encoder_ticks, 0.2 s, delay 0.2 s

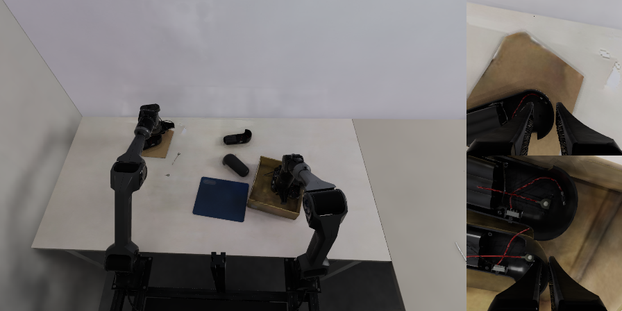R joints 9 105 -60 4 52 97, 307 -237 55, -1 5 -100, -100 2 1, 6. L joints -1 139 -127 6 55 -17, 583 306 77, 40 10 -91, 22 -98 0, 23. Camera -166 -36 1053, 54 -1 -84, 2 -100 2
2145,3241,1360,2095,2642,3148,6,2037,3628,606,2116,2673,1856,23

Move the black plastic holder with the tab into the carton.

2145,3252,1369,2098,2630,3150,0,2037,3628,606,2116,2673,1856,23
